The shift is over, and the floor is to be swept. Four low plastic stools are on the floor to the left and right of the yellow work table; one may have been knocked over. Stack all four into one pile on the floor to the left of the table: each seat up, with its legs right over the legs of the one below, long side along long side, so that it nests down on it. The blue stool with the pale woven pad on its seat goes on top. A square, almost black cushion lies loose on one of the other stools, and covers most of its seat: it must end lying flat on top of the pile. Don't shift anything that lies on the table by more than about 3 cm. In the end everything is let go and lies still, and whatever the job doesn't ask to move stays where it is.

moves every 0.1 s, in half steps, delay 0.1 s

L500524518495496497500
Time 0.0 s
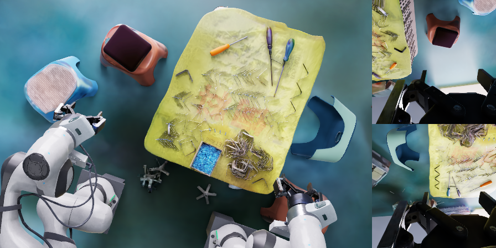C590 R588803211515587546405500532088e530761072 L419804269513588545406497534088e387760123

L499548537493490493500
L499568553490486490500
L499558547490486492500
L501562553490486490500
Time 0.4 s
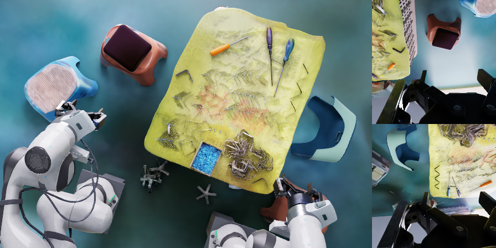C590 R588803211515587546405500532088e530761072 L418812273514590542405500530088e388756127

L499562557489484488500
L499568564489482486500
L500550549490484490500
L500554551490484490500
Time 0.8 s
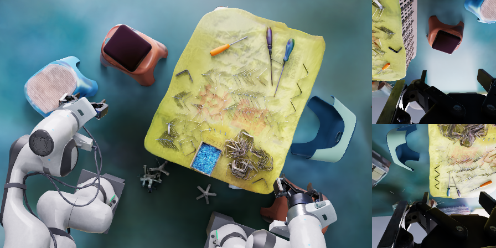C590 R588803211515587546405500532088e530761072 L418820279515591539403505525088e389749136

L501554555489484488500
L499560566489482486500
L499544553492486489500
L502550559490486490500
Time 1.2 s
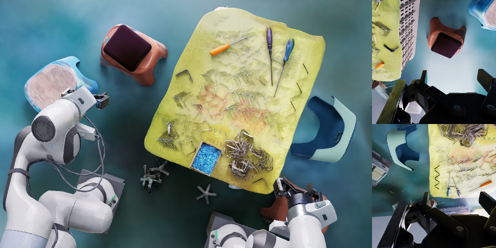C590 R588803211515587546405500532088e530761072 L417829285516592536402510518088e391742147

L507554564490486490500
L506562570489484488500
L506548558492486489500
L504552560492486491500
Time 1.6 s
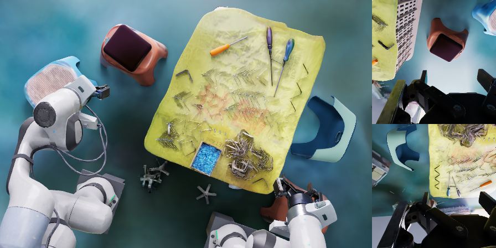C590 R588803211515587546405500532088e530761072 L417839292518593532402516510088e393737162

L503556565492486489500
L502562571492484489500
L501548557494490493500
L498554562493490493500
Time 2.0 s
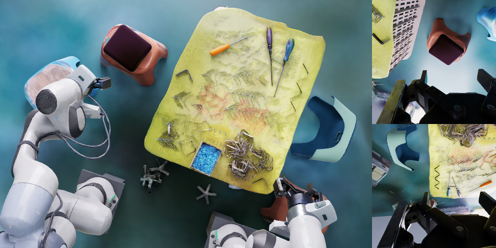C590 R588803211515587546405500532088e530761072 L416847298520593530402520502088e396735174

L499558566493488493500
L496566572492486491500
L498550560495490495500
L496556562495490495500
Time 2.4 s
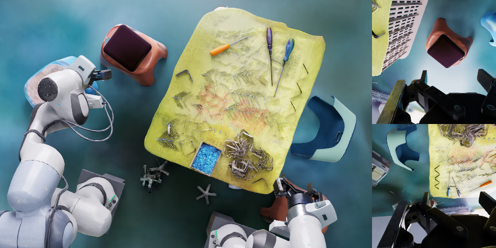C590 R588803211515587546405500532088e530761072 L416856305522594526403524495088e399735187

L495558566494488493500
L494566573492484491500
L494552558495488495500
L494558562493488495500
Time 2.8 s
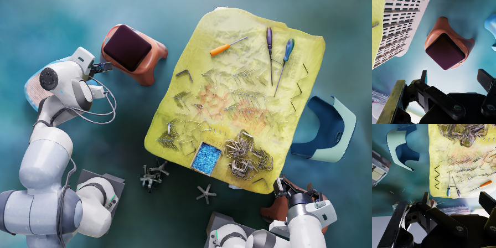C590 R588803211515587546405500532088e530761072 L415866312523594524405527485088e406738202

L497560564493486493500
L496568570490484490500
L497552556492488491500
L494558558490486492500
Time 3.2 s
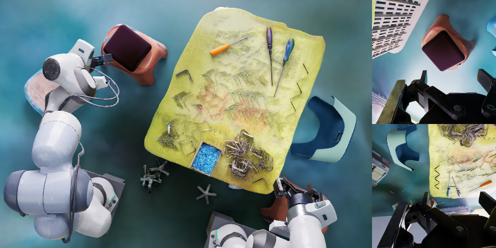C590 R588803211515587546405500532088e530761072 L414873319524595522407529477088e410742212

L494560562490484490500
L495562564489482486500
L497552556491484487500
L498548551492484489500
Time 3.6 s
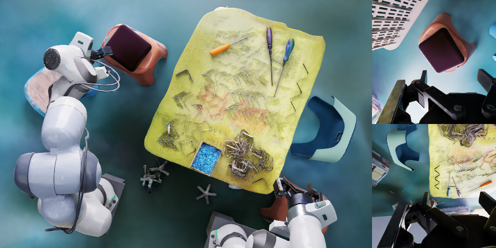C590 R588803211515587546405500532088e530761072 L412883326525595519410530468088e414748224

L501540547494486491500
L504534542494486489500
L506528540494486489500
L505524534496488491500
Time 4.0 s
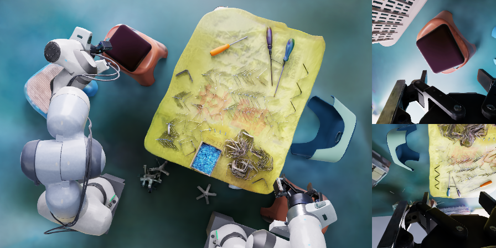C590 R588803211515587546405500532088e530761072 L411889330526595517413531463088e415753231

L504518530496488491500
L506516527496490493500
L505512525496490493500
L505512525496490493500
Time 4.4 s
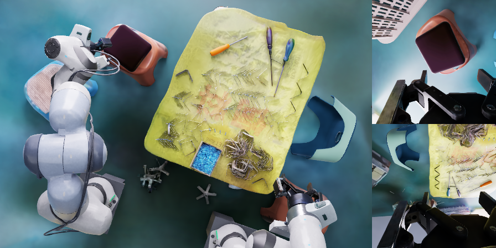C590 R588803211515587546405500532088e530761072 L411893333527595516415531458088e415757235

L505512524496490491500
L506508519498492492500
L505504515498494492500
L507500513499496494500
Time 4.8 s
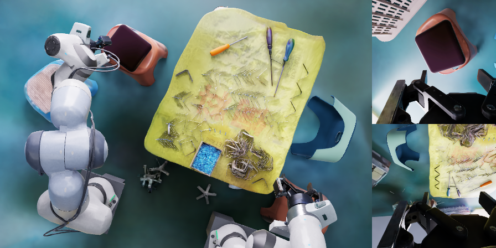C590 R588803211515587546405500532088e530761072 L410894335527595516416532456088e415759236

L508498511501496494500
L508496511501496494500
L508498511501496494500
L506498509
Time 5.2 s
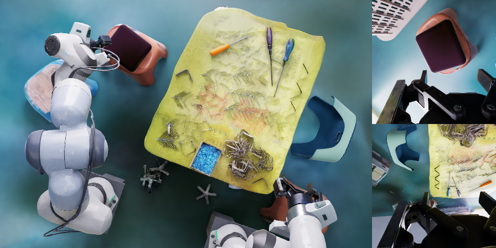C590 R588803211515587546405500532088e530761072 L411894335528594517417533455088e415759237

L503500505
hold
hold
hold
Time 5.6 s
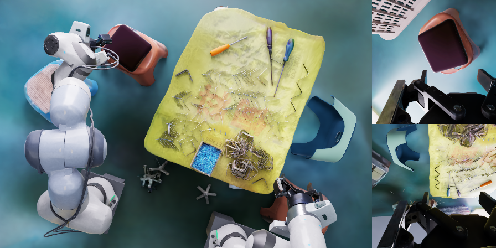C590 R588803211515587546405500532088e530761072 L411894336530594517418534454088e415760237

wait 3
R509510504499510504500 L520514516500500498500
R518522511500518510500 L537530533501500496500
R528532515499528515500 L555544550
R526528515500524512500 L541542543502500498500
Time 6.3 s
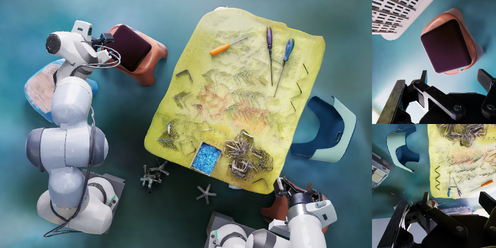C590 R589804211515588545407498536088e530760073 L415896338531593517418536455088e415761239

R528530519500526512500 L541548549504500497500
R529530521501528514500 L541548553
R531534522501532516500 L547550560505498497500
R526526519501526514500 L535538550
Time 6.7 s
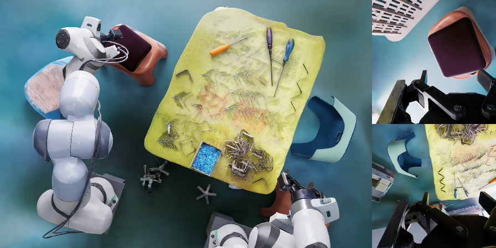C590 R592809213515589543412493547088e530756077 L423902344534592517419538456088e417768244

R527528521501528514500 L537542554504498499500
R529528523501530514500 L540544557504498499500
R531530524501534516500 L550548563505496497500
R527522521500526512500 L537538552506496499500
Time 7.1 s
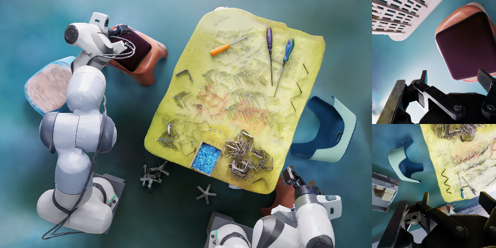C590 R596814215514590541420486559088e530751083 L431909351537591518420541457088e419777249

R527524523500526512500 L537542554506496499500
R530522525500530512500 L540544557506496499500
R532524528499534515500 L550548565505496497500
R528518525498526513500 L538538556506496499500
